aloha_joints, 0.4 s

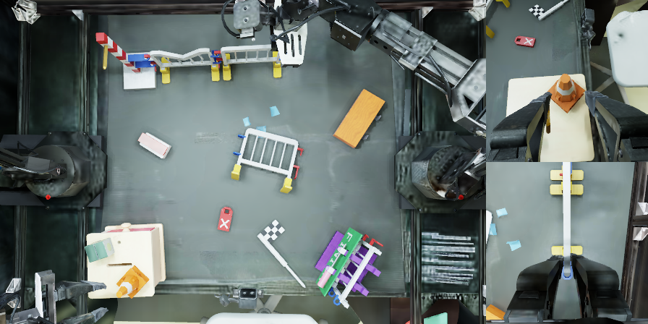R joints -39 20 -9 11 67 -44, 278 -58 148, 0 27 -96, 100 4 1, 7. L joints -87 -15 33 -128 -80 77, -251 289 214, 4 -77 -64, -100 -5 0, 35. Camera 8 -8 853, 2 3 -100, 0 -100 -3
[-1.521, -0.264, 0.568, -2.241, -1.393, 1.337, 0.56, -0.677, 0.341, -0.159, 0.198, 1.162, -0.764, 0.12]

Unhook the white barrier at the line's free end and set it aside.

[-1.521, -0.264, 0.568, -2.241, -1.393, 1.337, 0.58, -0.670, 0.333, -0.207, 0.193, 1.206, -0.753, 0.00]
